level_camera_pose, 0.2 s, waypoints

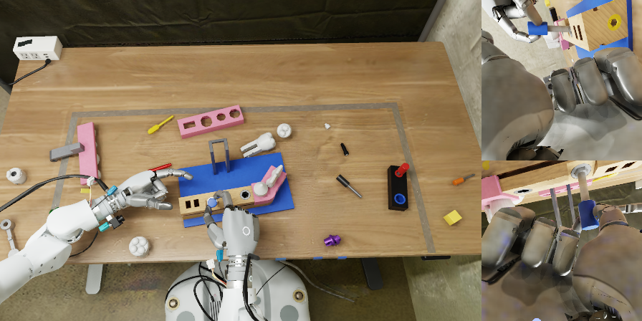R -72 919 309, -48 59 65, -61 30 -73, 18, tips -60 -152 225, -59 -180 227, -31 -146 129, -10 -149 126, 9 -156 117. L -152 906 321, 92 3 -39, 34 46 82, 95, tips -64 112 217, -67 226 217, -20 149 122, 1 151 118, 20 157 110. Camera 1036, 0 91 42, 100 0 0
R482730327452559565439530427018t500500500i500500500m500500500r500500500l500500500 L462727330592503461534546582095t500500500i500500500m500500500r500500500l500500500

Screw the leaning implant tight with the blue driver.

R482730327452559565438530427000
